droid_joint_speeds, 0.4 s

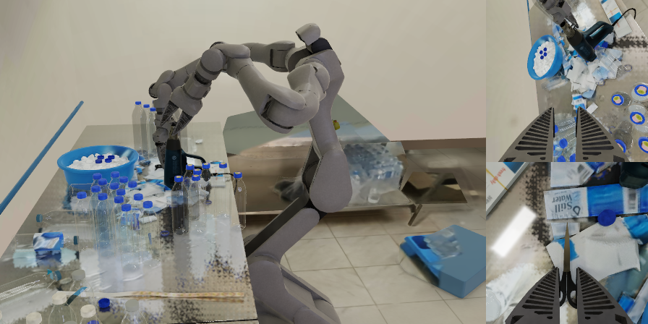R joints 20 -52 -124 -52 4 42 58, 385 -416 21, -5 6 -100, 77 64 0, 30. L joints 9 76 37 -151 -18 52 -63, 337 93 346, 49 -41 -77, -78 19 -60, 41. Base. Camera 218 1819 845, -7 -94 -34, -100 8 0

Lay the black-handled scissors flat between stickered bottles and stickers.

[-0.01, 0.00, 0.00, 0.00, 0.00, 0.00, -0.01, 1.00, 0.00, 0.00, 0.00, 0.00, 0.00, 0.00, 0.00, 0.65, 0.000, 0.000, 0.000]
